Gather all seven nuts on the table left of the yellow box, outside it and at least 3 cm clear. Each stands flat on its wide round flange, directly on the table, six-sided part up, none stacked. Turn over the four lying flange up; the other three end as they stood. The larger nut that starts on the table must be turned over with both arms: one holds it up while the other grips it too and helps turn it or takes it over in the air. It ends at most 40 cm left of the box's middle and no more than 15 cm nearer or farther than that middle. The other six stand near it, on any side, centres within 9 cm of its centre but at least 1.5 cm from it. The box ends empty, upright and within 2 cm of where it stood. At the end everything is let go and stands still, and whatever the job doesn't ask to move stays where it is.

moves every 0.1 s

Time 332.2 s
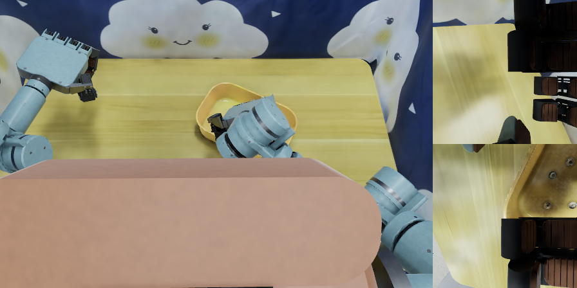C564 R520694344522576439443459429144e559651286 L425669372484599502490497599021e405577315

R500500500
R500500500
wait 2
R502500498
R504500496
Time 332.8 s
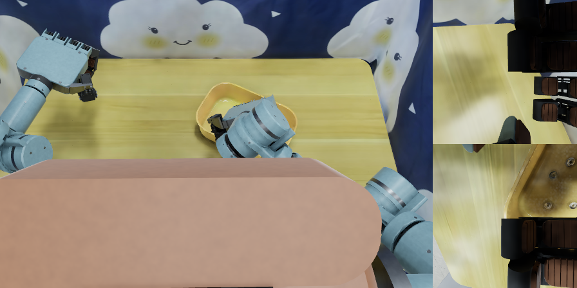C564 R520694343522576439443459429144e559651285 L425669372484599502490497599021e405577315

R504500495
R503501496
R503501497
R503500497
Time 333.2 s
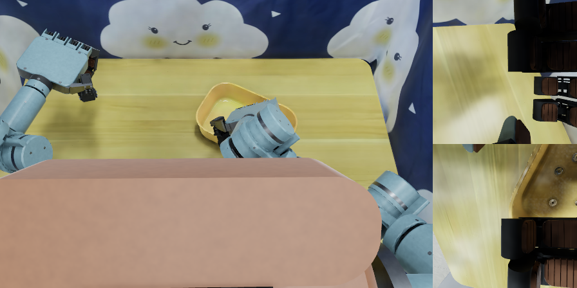C564 R522694341522576439443459429145e560652284 L425669372484599502490497599021e405577315

R502500497
R502500497
R502500497
R502501498
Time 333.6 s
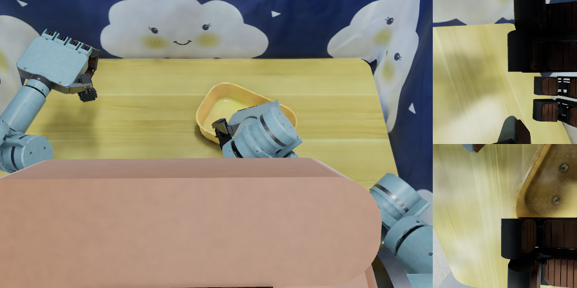C564 R522694340522576439443459429145e561653284 L425669372484599502490497599021e405577315

R502501499e505500504
R502500498e505500504
R502499499
R501500499
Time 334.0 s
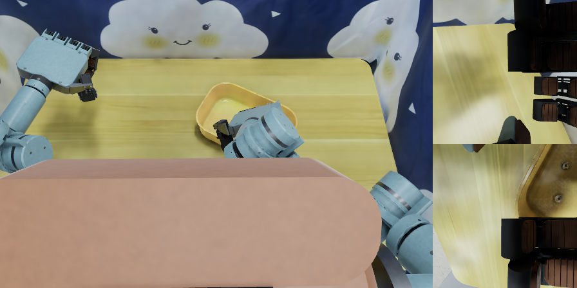C564 R523694340522576439443459429145e562654285 L425669372484599502490497599021e405577315

R502501498
R502500498
R502500498
R502500498
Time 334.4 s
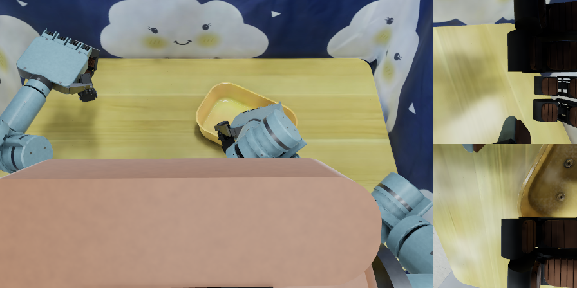C564 R524694339522576439443459429145e563654284 L425669372484599502490497599021e405577315

R501500498
R501501498
R502501499
R501500499
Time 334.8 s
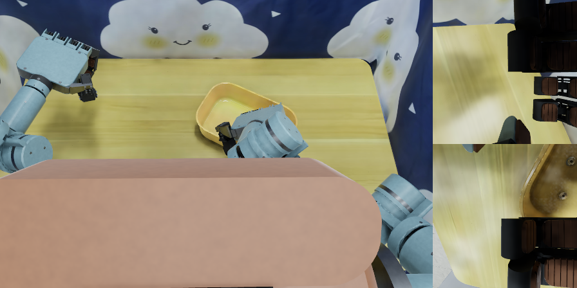C564 R524695338522576439443459429145e564655284 L425669372484599502490497599021e405577315

hold
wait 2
R501500499
R501500497
R500500498
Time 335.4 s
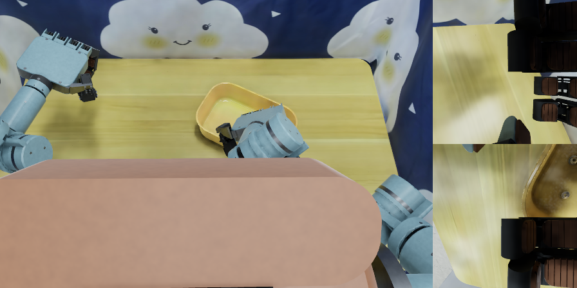C564 R525694337522576439443459429145e564655284 L425669372484599502490497599021e405577315

hold
R501498500
R501496500
R500494500
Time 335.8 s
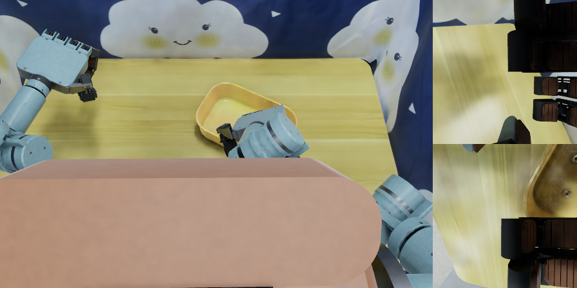C564 R525694337522575438442459429145e563655284 L425669372484599502490497599021e405577315

R500492500
R494476499504500499474
R488460498507500497474
R482470499511501495466
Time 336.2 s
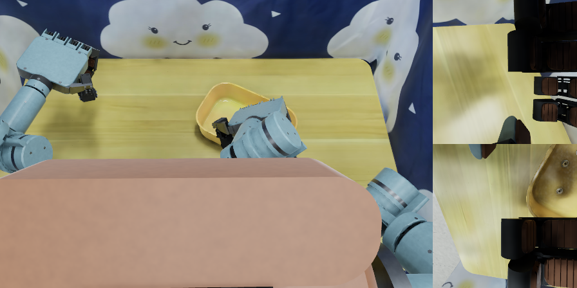C564 R524685336524578442441464428115e560652285 L425669372484599502490497599021e405577315

R479483500515501493469
R490493504511500494468
R501500510506499497473
R506502512505500498500
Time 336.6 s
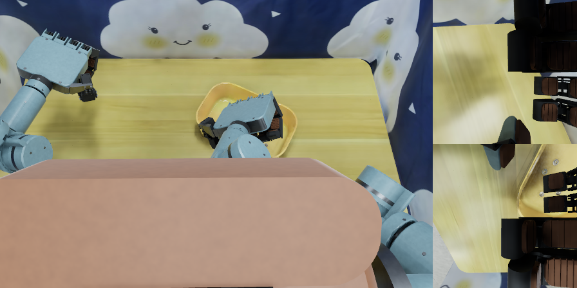C564 R519680339530585456439482423052e555650284 L425669372484599502490497599021e405577315

R507502512505500498500
R507502512505500497500
R506502511505500497500
R506502510505500498487
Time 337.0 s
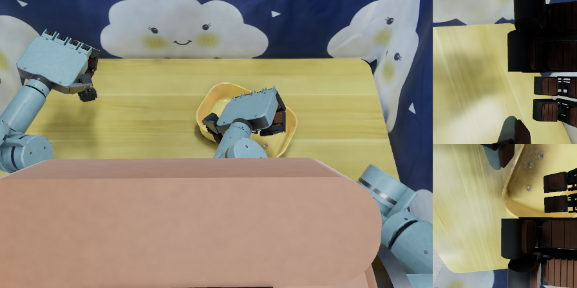C564 R521681343533587462438489422053e557651285 L425669372484599502490497599021e405577315

R507503511505500498487
R506504511505500498500
R506504511505500498500
R507503511505500498500
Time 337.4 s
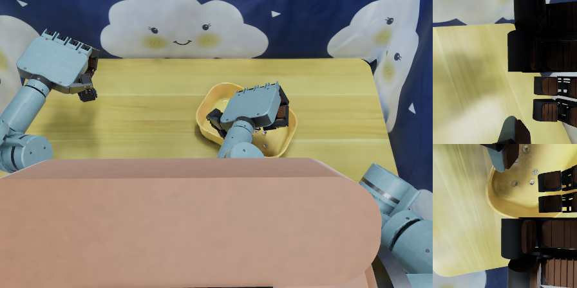C564 R524682350535589471438498422039e559652285 L425669372484599502490497599021e405577315

R507503511505500498500e504506493
R504502507503499499500e501506491
R504505505503500499481
R506506509505500498481
